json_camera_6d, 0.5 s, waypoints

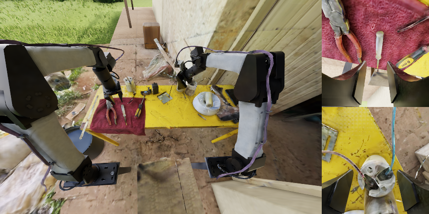R 148 -167 659, -55 19 82, 49 -72 49, 82. L -256 -37 531, -2 55 84, 92 -32 23, 38. Camera 515, 2 -55 -84
{"right": {"position": [0.148, -0.167, 0.659], "rotation": [-0.680, -0.667, -0.304, 0.488, -0.722, 0.491], "gripper": 0.082}, "left": {"position": [-0.256, -0.037, 0.531], "rotation": [-0.393, -0.775, 0.495, 0.919, -0.317, 0.234], "gripper": 0.038}}

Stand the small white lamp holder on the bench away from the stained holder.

{"right": {"position": [0.148, -0.168, 0.659], "rotation": [-0.677, -0.671, -0.302, 0.491, -0.717, 0.495], "gripper": 0.042}, "left": {"position": [-0.251, -0.040, 0.534], "rotation": [-0.357, -0.794, 0.492, 0.934, -0.295, 0.202], "gripper": 0.038}}
